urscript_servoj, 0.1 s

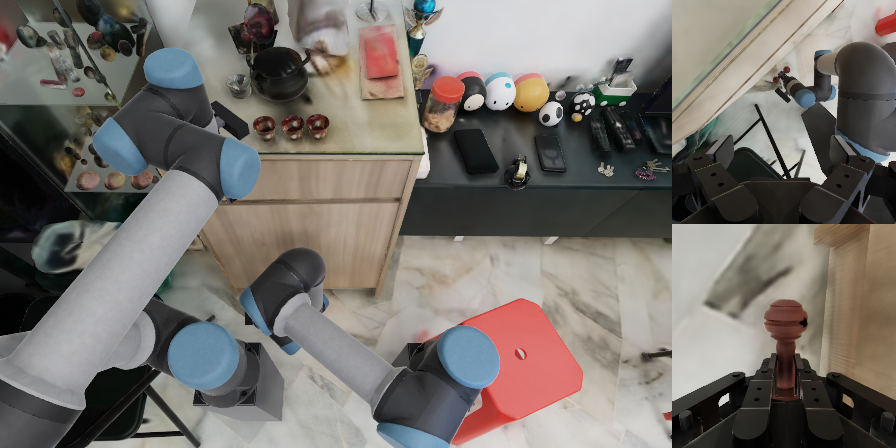R joints -130 13 77 -200 -107 -46, 332 243 -362, 43 7 -90, 90 3 44, 13. L joints -204 -116 117 -89 -90 18, 324 253 442, -3 1 -100, -67 -74 1, 85. Camera -152 18 1104, 51 -2 -86, 0 -100 2
servoj([-2.2724, 0.2315, 1.3385, -3.4883, -1.8645, -0.7965]) # right
rq_move(216) # right
servoj([-3.5568, -2.0332, 2.0421, -1.5532, -1.5754, 0.3195]) # left
rq_move(0) # left

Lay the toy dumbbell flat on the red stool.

servoj([-2.2695, 0.2218, 1.3459, -3.4911, -1.8653, -0.7937]) # right
rq_move(254) # right
